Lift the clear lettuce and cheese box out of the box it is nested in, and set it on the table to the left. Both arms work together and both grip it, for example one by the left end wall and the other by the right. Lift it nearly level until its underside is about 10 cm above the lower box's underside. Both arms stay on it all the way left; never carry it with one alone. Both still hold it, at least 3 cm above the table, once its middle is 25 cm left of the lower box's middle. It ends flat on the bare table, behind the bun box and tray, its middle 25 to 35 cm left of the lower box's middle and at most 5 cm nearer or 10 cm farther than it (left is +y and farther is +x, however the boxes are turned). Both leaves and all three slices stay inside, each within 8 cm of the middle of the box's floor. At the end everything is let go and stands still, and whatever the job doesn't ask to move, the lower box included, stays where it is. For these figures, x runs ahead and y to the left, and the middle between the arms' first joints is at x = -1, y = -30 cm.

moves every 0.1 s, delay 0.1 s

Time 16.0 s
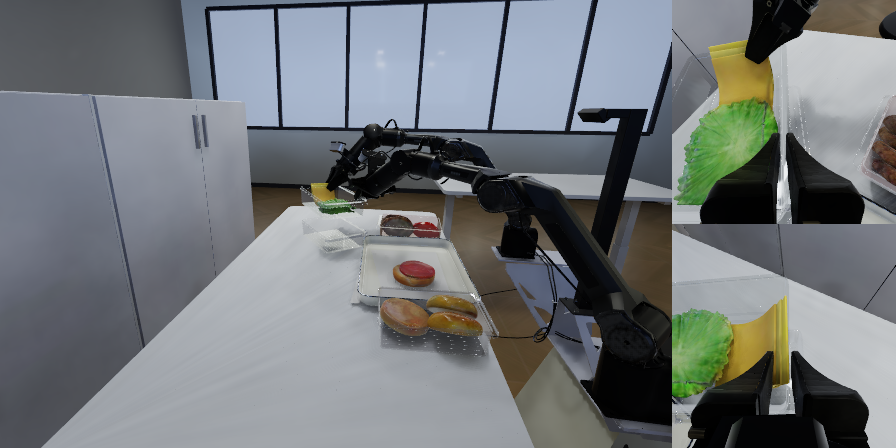C519 R491562525436568463459510591015 L513563501452556567587523543005

R500491500 L501494501
R500491500 L501494501
R500491500 L500495501
R500491500 L500495501
R500491500 L501495501
R500491500 L500495501
R500491500 L500495501
R500492499 L501495501
R500494500 L500496501
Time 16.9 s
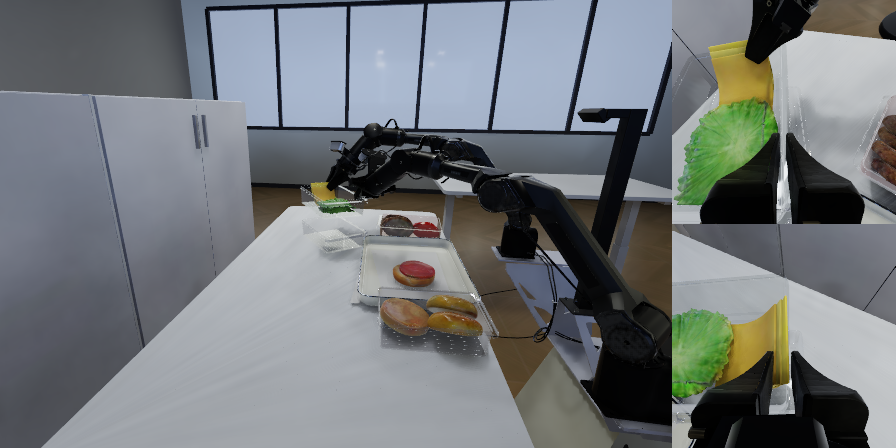C519 R491561525436567463459510591015 L513563501452556567587523543005

R500495500 L500497501
R499497500
R499497500
R499497500
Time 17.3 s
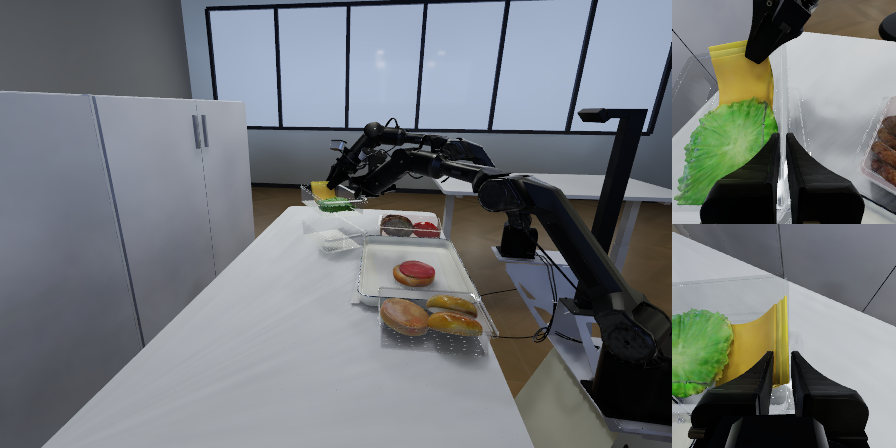C519 R491560525436567464459510591015 L513562501452556567587523543005

R499497500
R500498500
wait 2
R498499494 L499500494
R497499487500501501490 L497500488501501500496
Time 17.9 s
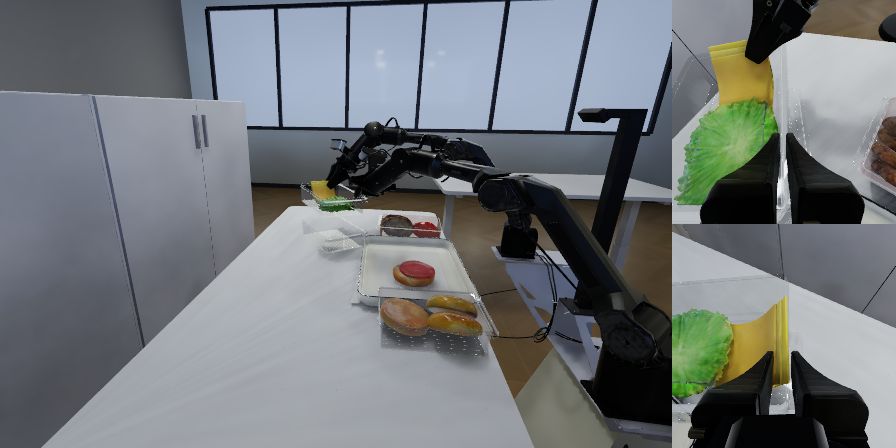C519 R491560525435567464459509591015 L513562500451556567587523543005

R494500477500503500490 L492501475501502500496
R491501468500504501490 L488502465500503501496
R491500471500504501490 L489501468
R490500470500504501490 L488501467500503501496
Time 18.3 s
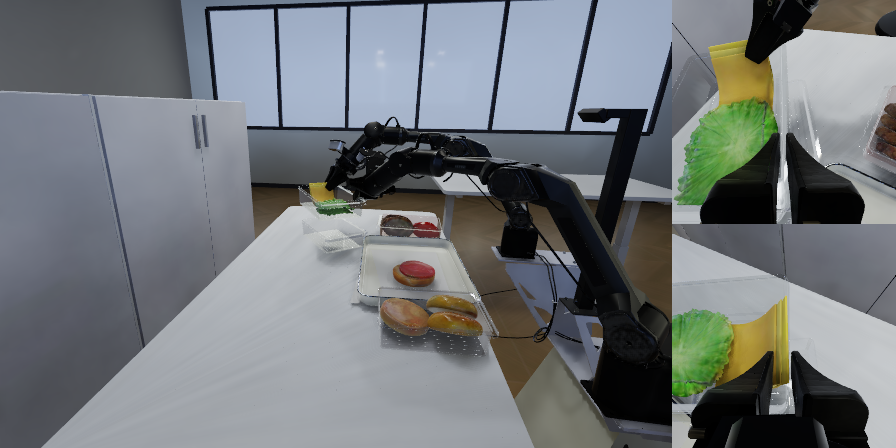C519 R490560517435567465461510591015 L511562492454556569588523541005

R490501468500505501490 L488501465501504500496
R490502465500505501490 L488502461501504500496
R489503463500505501490 L487502459501504501496
R490503463500505501490 L488502460501504501496
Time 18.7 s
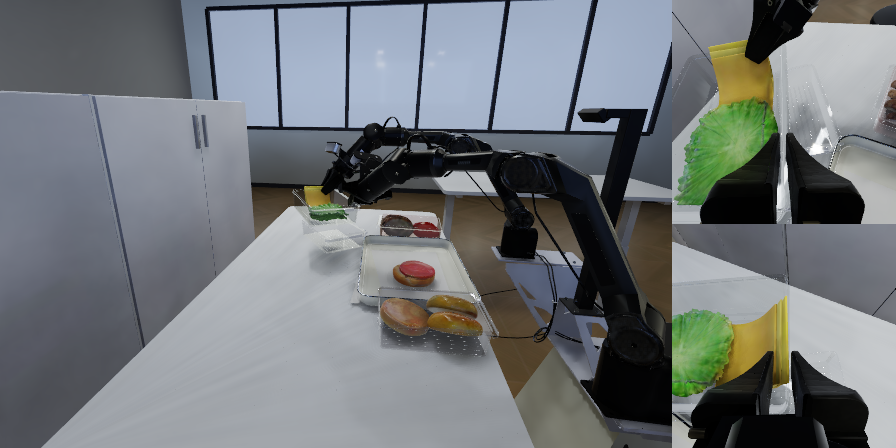C519 R487561506433567468465510593015 L508562480457556571590523537005

R490504464500505501490 L488502460500505501496
R490506463500506500490 L488503460500505500496
R490508463500506500490 L488504459500505499496
R490510463500505500490 L488506460500505499496
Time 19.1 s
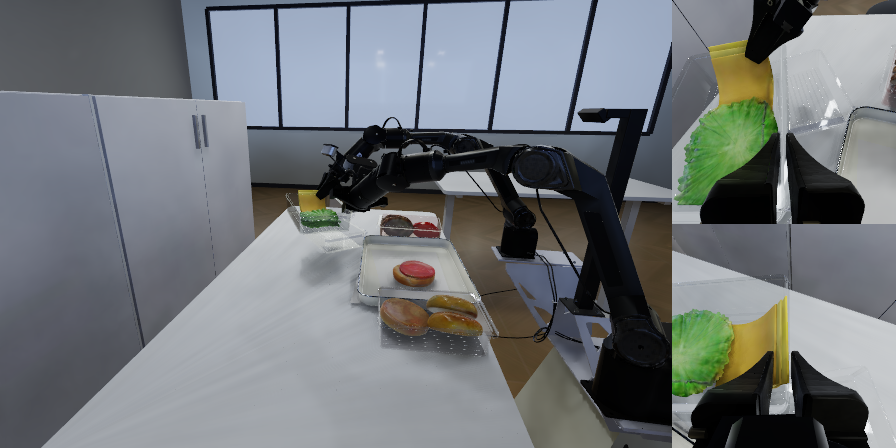C519 R484561493431567472470509595015 L503563466460555573592523532005

R488512462500505500490 L487508460501504499496
R487515462501504500490 L486510459501503499496
R486515463501504500490 L486510461501503499496
R485518463501503500490 L486511462
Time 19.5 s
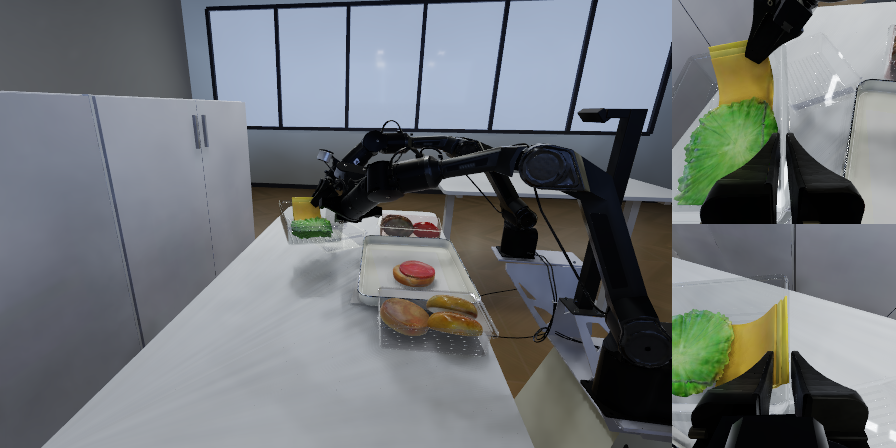C519 R481563481430567475475509596015 L499565453464555575593523527005

R485521464500503500490 L485514462501502499496
R486524467500503499490 L486517466501502498496
R487534472501503497490 L488525471501502496496
R489540476501502496490 L490531474501502495496
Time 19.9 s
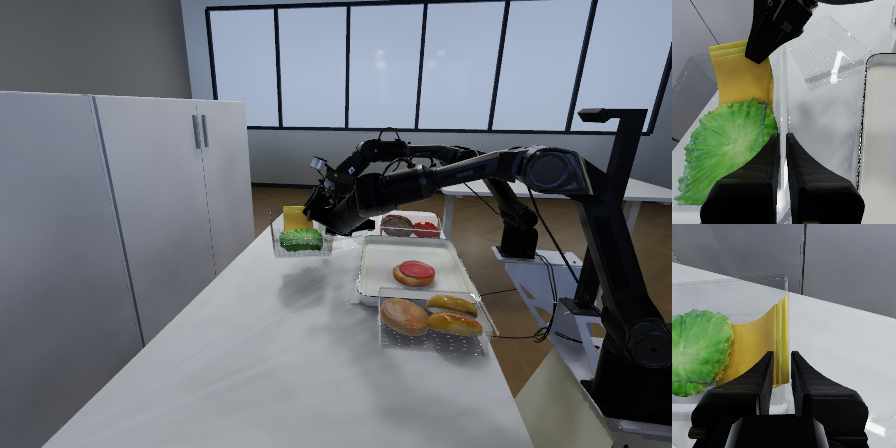C519 R477567468428566477478510597015 L494569440466555576594525524005

R492539482501502496490 L494529481502501495496
R495541488501501496490 L497530487502501494496
R496539492501501496490 L498529492502501495496
R496536495501501497490 L498525494502500496496
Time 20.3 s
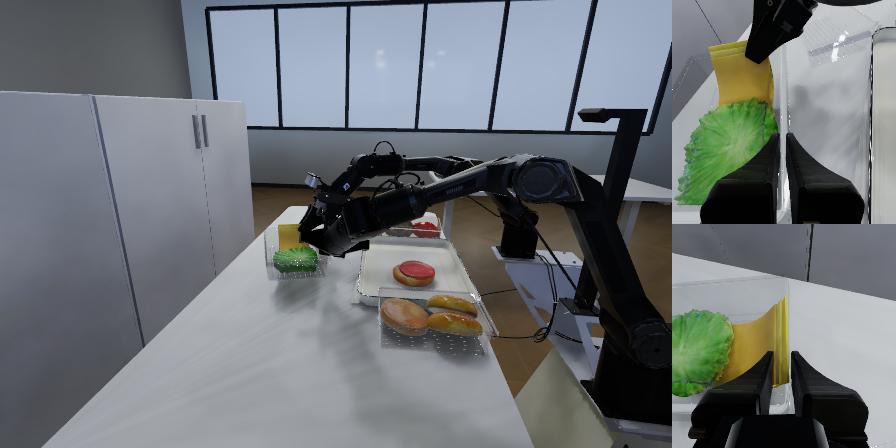C519 R475576462430568478479511597015 L491578433469557576595522523005

R497534496501501496490 L499523495501500496496
R498531498501501497490 L500520497501500496496
R499527499 L500517498501499496496
R499525500 L501514499501499497496
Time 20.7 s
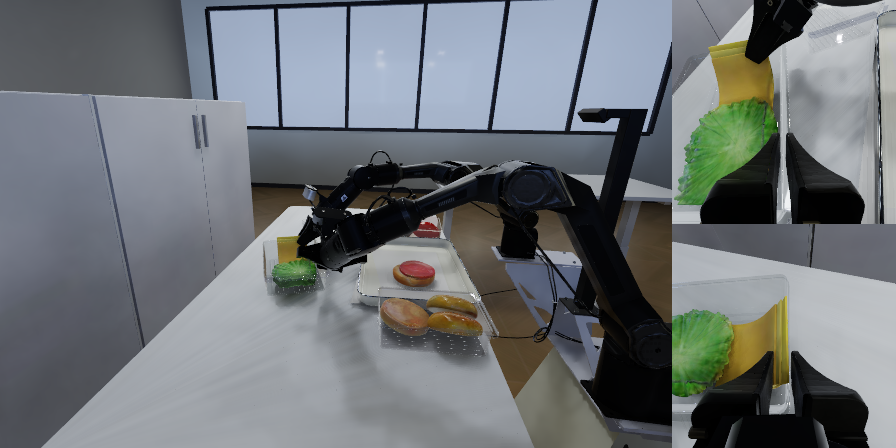C519 R474584461432570478480511597015 L491585432471557576596519522005

R499521500 L501511499502499497496
R499520500501500498490 L501510499502499497496
R499521501 L501511500502499497496
R499522501 L501511500501499497496
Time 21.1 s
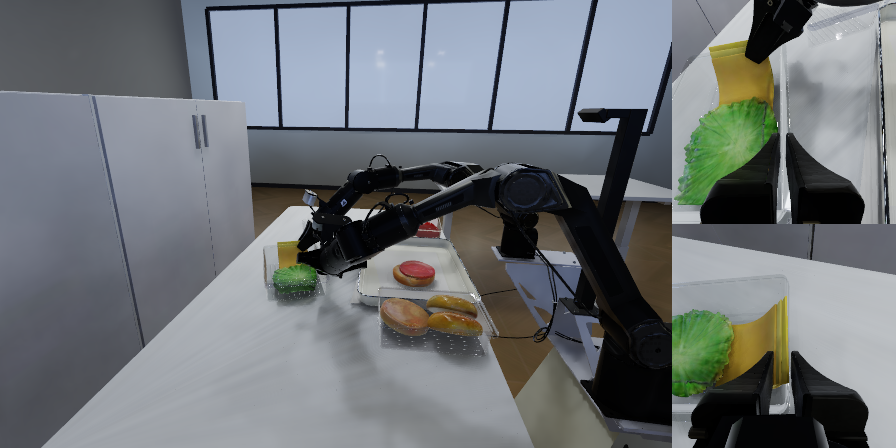C519 R474587460432570478481512597015 L491588432471558576596519522005

R499520501 L500509500501499497496
R499518501 L500508500501499497496
R499518501 L501507500501499497496
R499517501 L501506500502499497496
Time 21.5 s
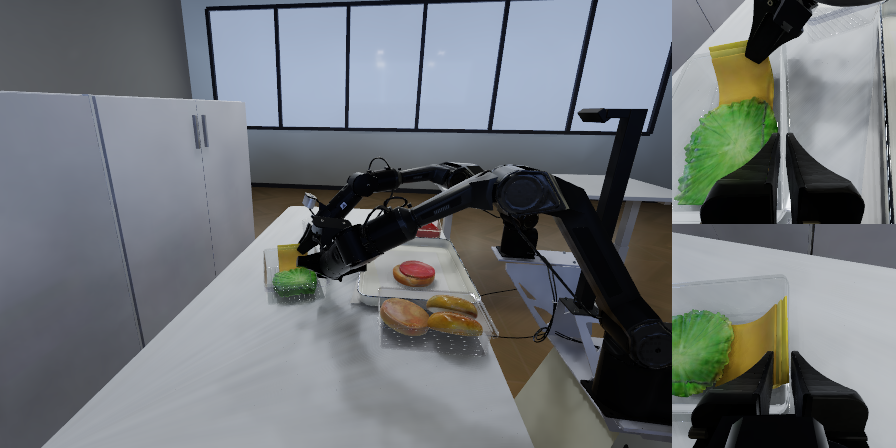C519 R474588460432570478481512597015 L491589432471558576596518522005

R499516501 L501506500502499497496
R500516501 L501506500502499497496
R500516501 L502506500502499497496
R500516502501500497490 L502505500502499496496
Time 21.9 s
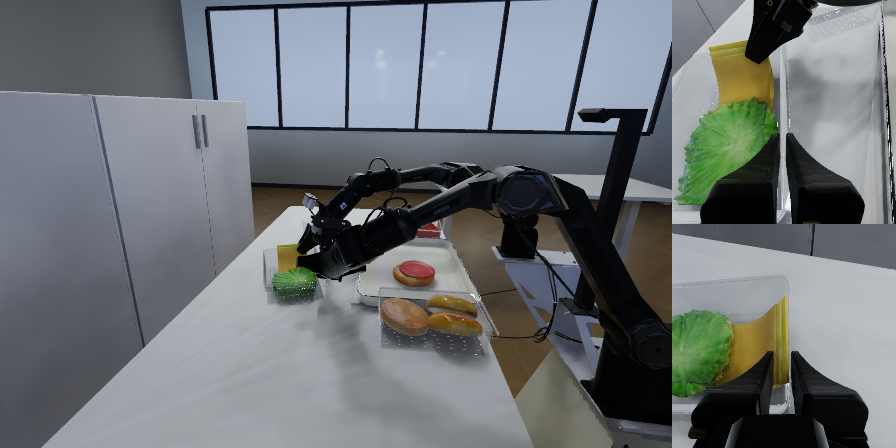C519 R474588460432570478481512597015 L490589431471558576596519522005

R500516502501500497490 L502505500501499496496
R501516501502500497490 L502505500501499496496
R501516501502500497490 L502505501502499496496
R501516502 L502505501502499496496
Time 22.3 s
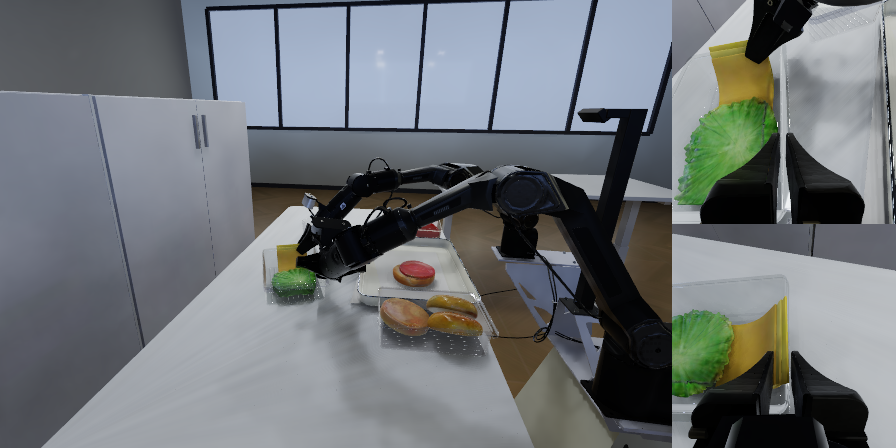C519 R474588460432570478481512597015 L490589431471558576596519522005

R501517502 L503506501501499496496
R501517502 L503506501501499496496
R502516502 L503506501502499496496
R502517502 L503506501501499496496
R501517503 L503506501501499496496
R501517502 L503505501502499496496
R502516502 L503505501502499496496
R502516502 L503506501501499496496
R502517502 L503506501501499496496
R502517502 L503506501501499496496
R502517502 L503506501502499496496
R502516502 L503505501502499496496
R501516502 L503506501501499496496
R501516502 L503506501501499496496
R502516502 L503506501501499496496
R502516502 L503505501502499496496
R502516502501500497518 L503505501502499496518
R502516502501500498518 L503506501501500496518
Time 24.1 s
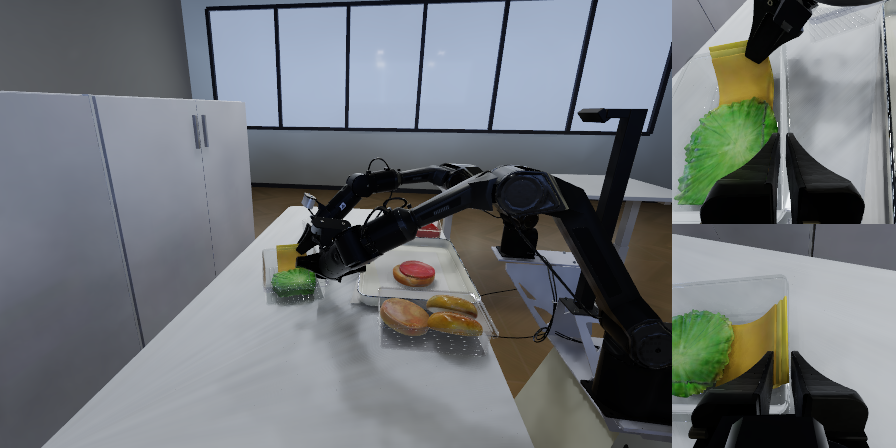C519 R474588460432570478481512597016 L490589431471558576596519523008

R502515502501500498514 L503506501501500497512
R500511502 L503506501
R500508502 L504507500
R500508501 L504507500
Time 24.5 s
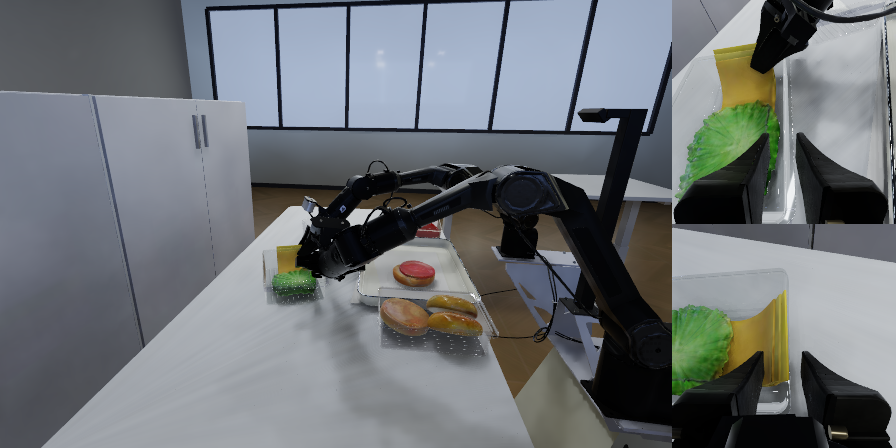C519 R474590460433571478481512597032 L490589431470557576595518524022

R500508501 L504507500
R501494501 L504498500
R502480501 L504490498
R508468503 L506476493
R513463505 L509465488
R521462508 L512462481
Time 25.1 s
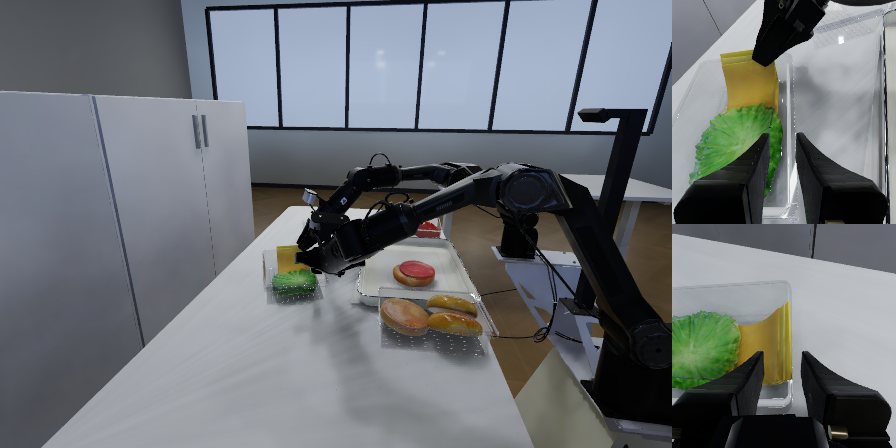C519 R475584460433571478480512597032 L490584430470557576595517525022

R527465509 L515464475
R524476509 L514475477
R518485508 L513486481500502497500
R508494506 L511498491500502496500
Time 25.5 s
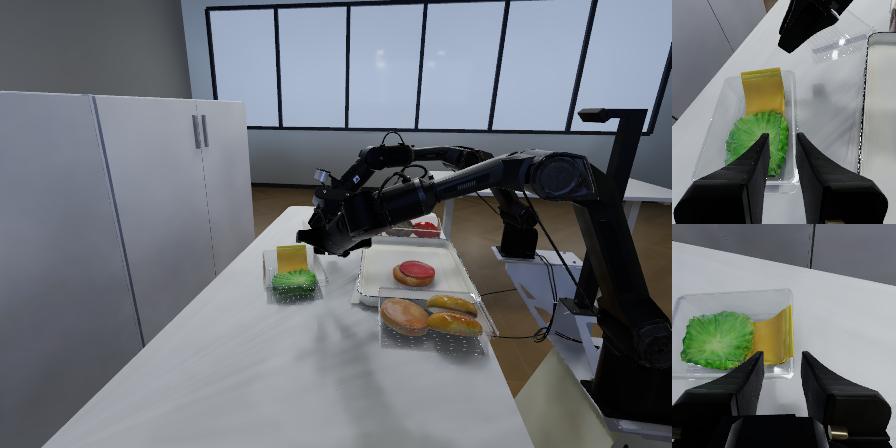C519 R483572462434572478480512597032 L492571423469556577595519525022

R503499505 L509504496499502496500
R499501504 L508506500499502497500
R499501504 L508506500499502497500
R498500504 L507505500500502497500
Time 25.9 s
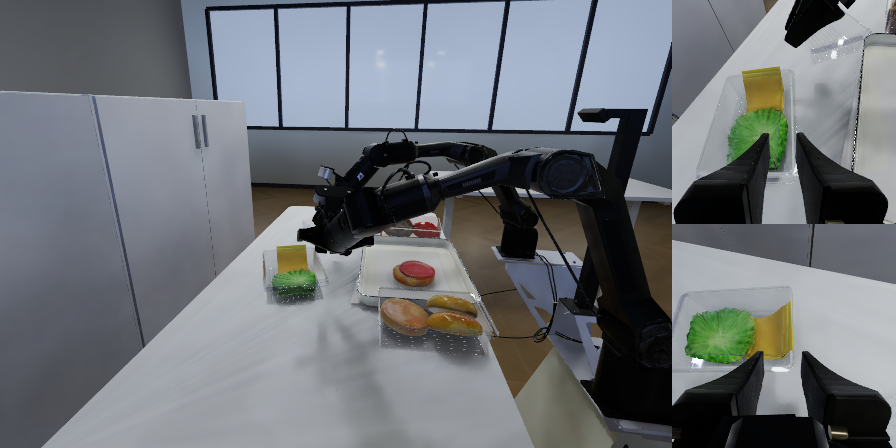C519 R485571462434572478480512597032 L492570421469556577595518525022

R498500504 L507504501500502498500
R498500504 L507504501500502498500
R498500504 L507505500500502498500
R498500504 L507504500
R498500504 L506504501
R498500504 L506503501
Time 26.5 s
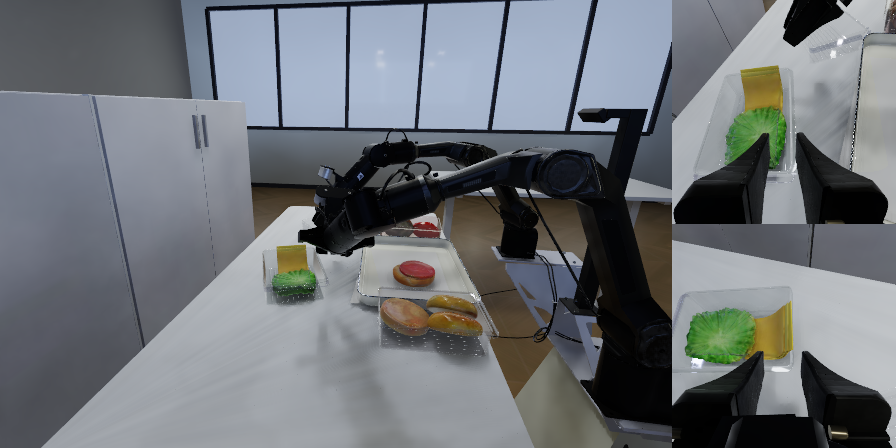C519 R485571462434572478480512597032 L493571421470557577595517525022

R498501504 L506503501
R498500504 L506503501
R499500504 L506503501
R498500504 L506503501
R498501504 L505503501
R498500504 L503502500
R498500504 L502501500
R498500504
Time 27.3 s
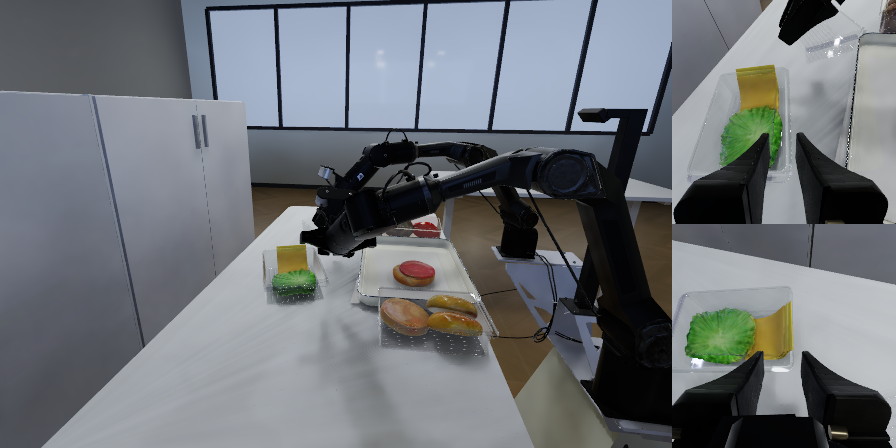C519 R485571462434572478480512597032 L494572421471557577596516524022

R498500504
R498500504
R498500504
R499500504
R499500503
R499500503
R499500502
R499500502
R499500502
R499500502
R499500502
R499500502
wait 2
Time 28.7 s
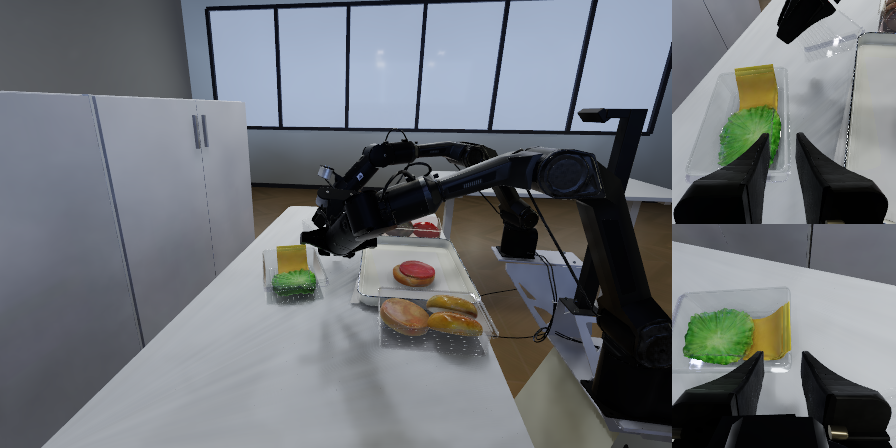C519 R485571463434572478480511597032 L494572421472557577596515524022

hold
hold
hold
hold
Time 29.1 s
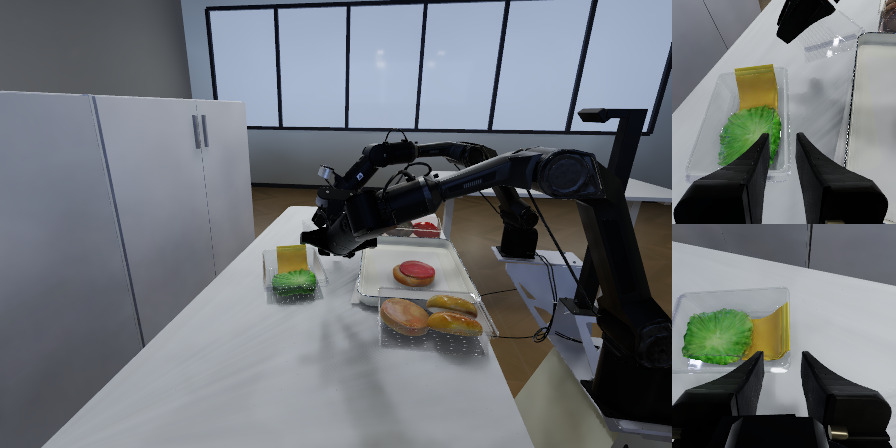C519 R485571463434572478480511597032 L494572421472557577596515524022

done
